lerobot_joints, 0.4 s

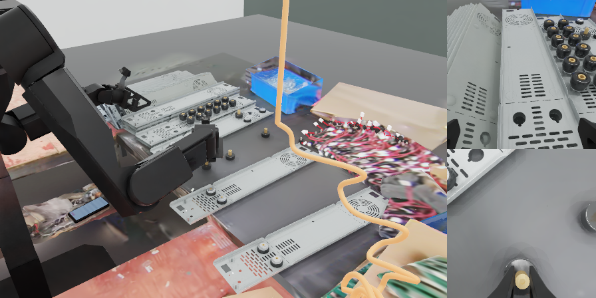R joints -22 27 26 -79 -33 38 55, 455 -164 34, 32 46 -83, 82 -58 0, 12. L joints -5 -4 2 105 4 1 -32, 437 238 112, 93 3 -38, 4 -100 1, 99. Camera -131 -1038 687, 52 69 -50, 80 -60 -1
{"right_j1.pos": -22.0, "right_j2.pos": 27.3, "right_j3.pos": 26.1, "right_j4.pos": -78.9, "right_j5.pos": -32.6, "right_j6.pos": 37.6, "right_j7.pos": 55.4, "right_grip.pos": 12, "left_j1.pos": -4.9, "left_j2.pos": -3.9, "left_j3.pos": 2.2, "left_j4.pos": 105.1, "left_j5.pos": 4.4, "left_j6.pos": 1.0, "left_j7.pos": -32.1, "left_grip.pos": 99}

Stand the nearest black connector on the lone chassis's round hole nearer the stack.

{"right_j1.pos": -21.7, "right_j2.pos": 27.2, "right_j3.pos": 26.0, "right_j4.pos": -79.0, "right_j5.pos": -32.8, "right_j6.pos": 37.5, "right_j7.pos": 54.9, "right_grip.pos": 0, "left_j1.pos": -5.2, "left_j2.pos": -3.9, "left_j3.pos": 2.2, "left_j4.pos": 105.0, "left_j5.pos": 4.4, "left_j6.pos": 1.0, "left_j7.pos": -31.8, "left_grip.pos": 99}
